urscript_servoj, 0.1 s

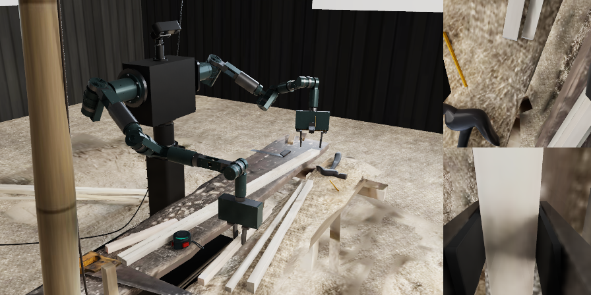R joints -28 77 56 -32 36 88 -89, 651 -354 45, 0 0 -100, 100 8 0, 23. L joints -147 -74 135 -72 -54 96 30, 631 298 203, 9 -21 -97, -93 -37 -1, 79. Camera 1331 -1483 870, -52 78 -34, 83 56 0
servoj([-0.4971, 1.3435, 0.9729, -0.5633, 0.6247, 1.5368, -1.5511]) # right
rq_move(181) # right
servoj([-2.5588, -1.2966, 2.3621, -1.2597, -0.9374, 1.6740, 0.5291]) # left
rq_move(2) # left

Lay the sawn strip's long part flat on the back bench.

servoj([-0.4911, 1.3537, 0.9691, -0.5310, 0.6243, 1.5156, -1.5598]) # right
rq_move(254) # right
servoj([-2.5566, -1.2927, 2.3613, -1.2540, -0.9369, 1.6739, 0.5300]) # left
rq_move(1) # left
